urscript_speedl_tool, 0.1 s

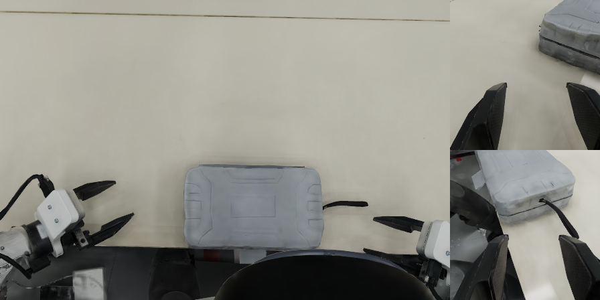R 209 663 64, -83 44 35, 39 1 92, 40. L -153 677 116, 78 37 51, 55 0 -83, 49. Camera 728, 0 96 27, 100 0 0

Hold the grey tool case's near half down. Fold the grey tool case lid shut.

speedl(in_tool([-0.001, -0.005, 0.002, 0.02, 0.01, 0.02]), a=5) # right
rq_move(129) # right
speedl(in_tool([-0.003, -0.005, 0.003, 0.00, 0.00, 0.00]), a=5) # left
rq_move(97) # left
